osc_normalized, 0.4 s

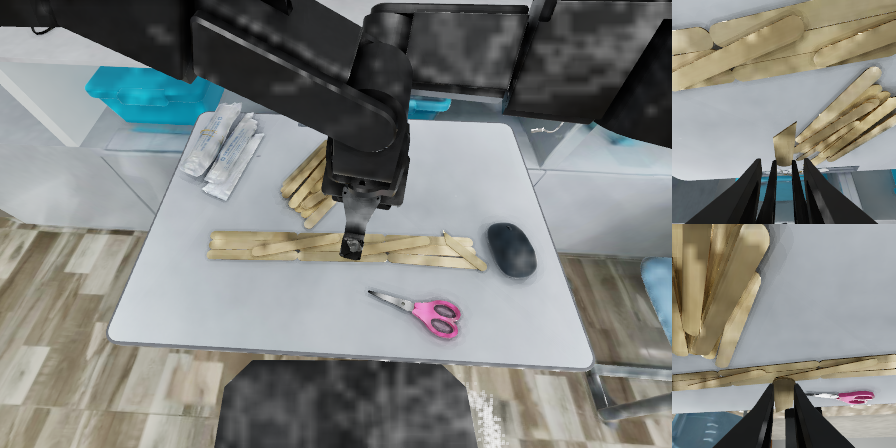R 528 -24 75, -36 7 -93, -20 -98 0, 15. L 491 -18 90, 38 -8 -92, 20 98 0, 32. Base. Camera 217 26 461, 50 0 -86, 0 -100 0

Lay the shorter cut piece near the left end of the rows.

[0.004, -0.002, -0.002, -0.001, 0.001, -0.005, 0.80, 0.032, -0.002, -0.015, -0.004, -0.015, -0.002, 0.32, 0.000, 0.000, 0.000]
